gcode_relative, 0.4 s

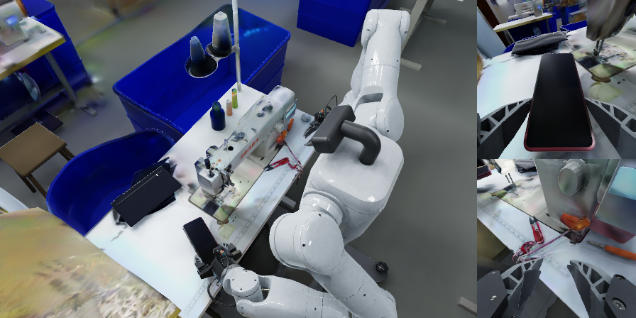R 212 -353 72, 50 46 -73, 59 -80 -9, 43. L 265 252 57, 79 -25 -56, -38 -91 -13, 77. Camera -29 470 1091, 34 -47 -82, -82 -57 -1

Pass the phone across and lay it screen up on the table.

T1 G91 G1 X50.1 Y-73.7 Z-2.9 A-5.2 B-6.1 C23.1 S42.3
T2 G91 G1 X27.1 Y20.9 Z-24.4 A-3.8 B5.1 C16.2 S61.9
